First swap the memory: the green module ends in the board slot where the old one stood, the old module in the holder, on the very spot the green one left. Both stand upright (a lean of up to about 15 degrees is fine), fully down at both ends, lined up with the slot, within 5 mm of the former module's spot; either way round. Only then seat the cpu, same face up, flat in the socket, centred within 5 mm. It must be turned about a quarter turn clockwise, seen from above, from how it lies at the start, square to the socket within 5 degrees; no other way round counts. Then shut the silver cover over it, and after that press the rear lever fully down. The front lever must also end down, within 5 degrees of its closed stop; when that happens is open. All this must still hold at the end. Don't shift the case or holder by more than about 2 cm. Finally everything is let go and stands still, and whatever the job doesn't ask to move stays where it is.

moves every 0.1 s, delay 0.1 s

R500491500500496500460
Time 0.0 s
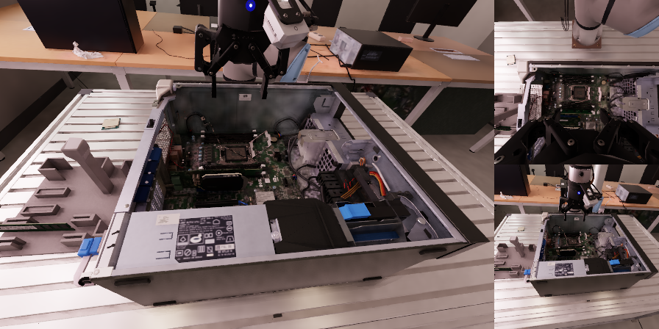C547 R494547337497600507599502512087

R500482500500491500460
R500457500500479499460
R500435499499468498490
R502422498499462498460
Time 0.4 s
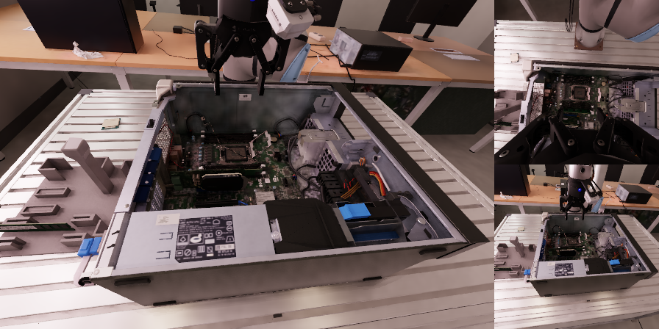C547 R494541337497600507597502522062

R503416496499459498460
R505430493499464498474
R508445490499470499475
R511477485499472499483
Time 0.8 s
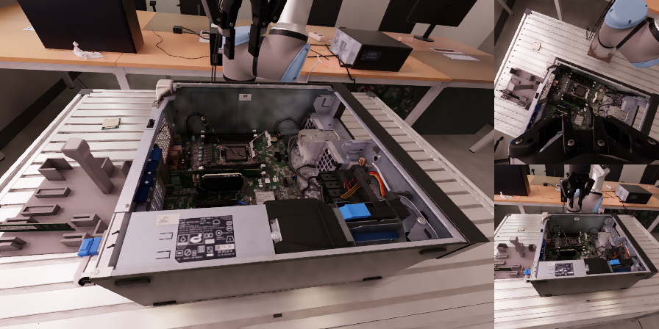C547 R495524336496600505587501549032

R514504481499473499500
R516539478499466498500
R517565475499459498500
R516587478499452497500
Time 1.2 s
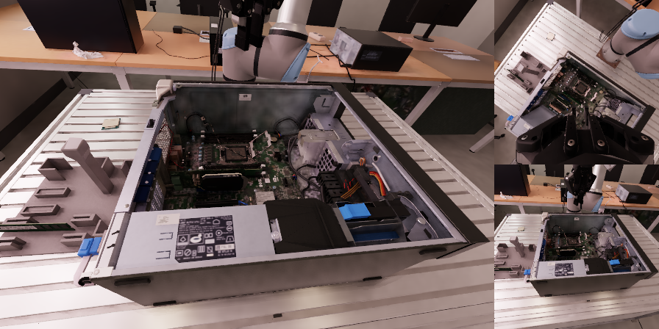C547 R498525331496600503570500572022

R515599480499448497500
R512606485499446497500
R509609490499445497500
R506599494499451498500
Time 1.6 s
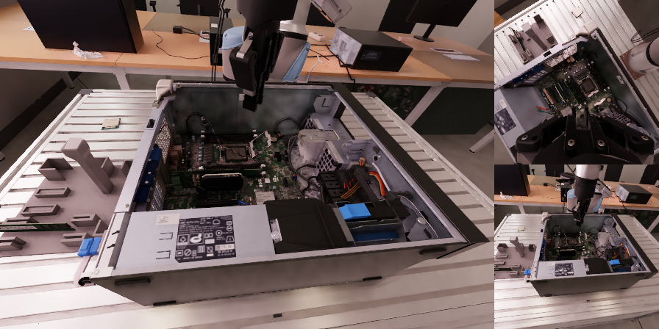C547 R501546326498600501539500592022

R504588498499456498500
R503569500500466499500
R502553501500473499500
R501537501500481499500
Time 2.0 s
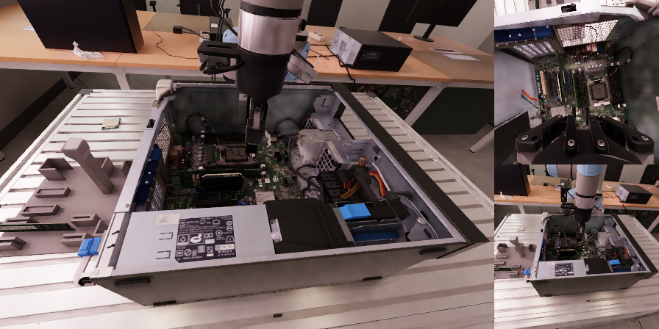C547 R502569325499600500499500600022

R501526500500487499500
R500516500500492499500
R500509500500496500500
R500505500
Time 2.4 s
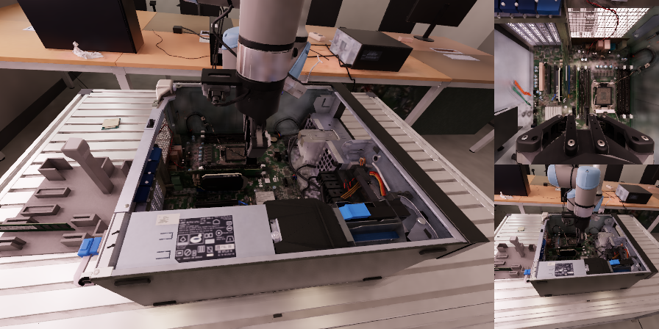C547 R502575325500600500488500599022

R500502500
hold
hold
hold
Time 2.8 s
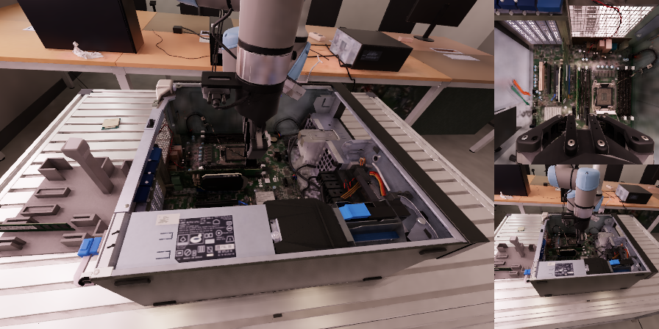C547 R502576325500600500488500599022

R500508500
R500516500500499499500
R500521500
R500524500
R499522500
R499519500
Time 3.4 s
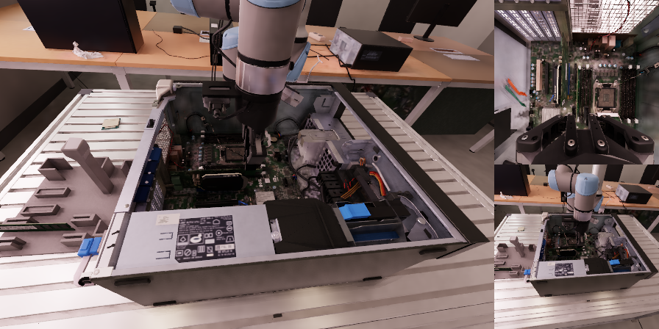C547 R502580325500600500487500599022

R499514500
R499510500
R500506500
R500504500
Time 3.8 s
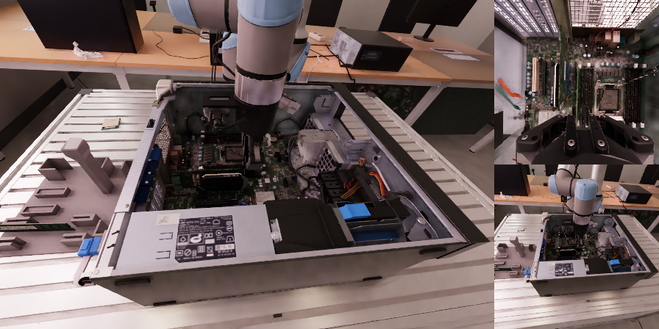C547 R502584325500600500487500599022

R500502500500500500478
R500501500500500500478
R500500500500500500478
hold
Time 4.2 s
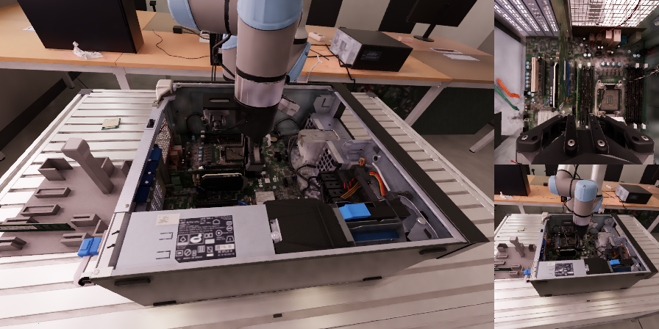C547 R502584325500600500487500599010

R500500500500500500490
hold
hold
R500496500
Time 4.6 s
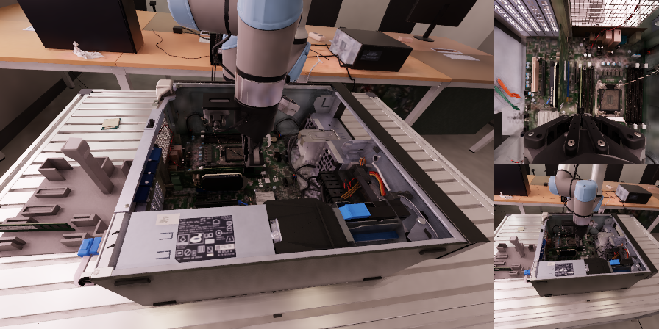C547 R502584325500600500487500599002

R500491500
R500485500
R500479500
R500468500
R500458500
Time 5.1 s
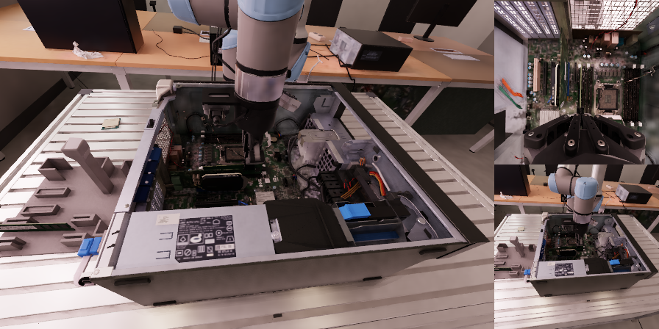C547 R502581326500600500487500599002

R500456499
R500459499
R500467499
R500475499
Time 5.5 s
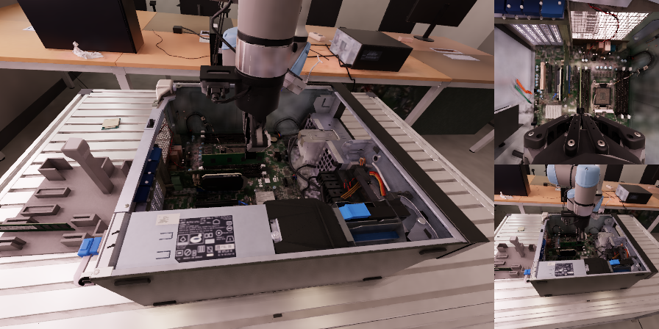C547 R502571326500600500487500599002

R500483499
R500489499
R500493499
R500496499
